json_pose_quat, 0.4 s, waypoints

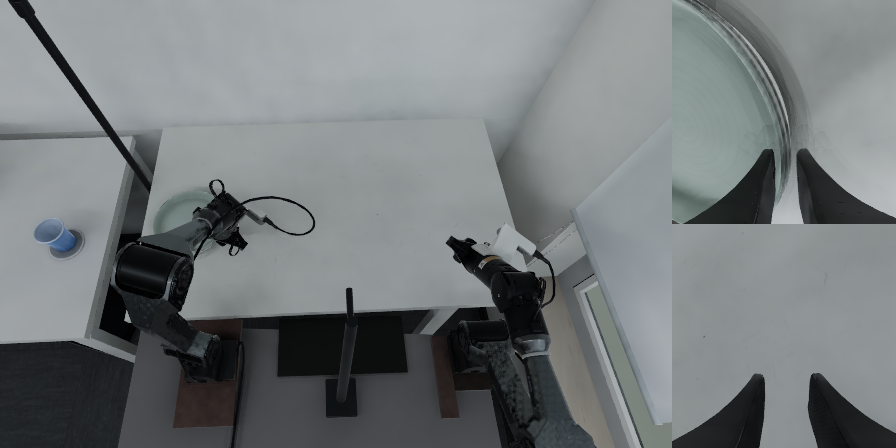R 182 -278 153, 67 7 -74, -40 -81 -44, 23. L 285 298 42, 19 35 -92, -49 -78 -40, 11. Camera -173 21 952, 47 -2 -88, -3 -100 1
{"right": {"position": [0.182, -0.278, 0.153], "rotation": [0.141, -0.890, 0.277, -0.335], "gripper": 0.023}, "left": {"position": [0.285, 0.298, 0.042], "rotation": [0.199, -0.941, 0.270, -0.042], "gripper": 0.011}}

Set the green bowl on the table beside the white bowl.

{"right": {"rotation": [0.141, -0.890, 0.277, -0.334], "gripper": 0.024}, "left": {"position": [0.285, 0.299, 0.049], "rotation": [0.200, -0.940, 0.273, -0.047], "gripper": 0.000}}
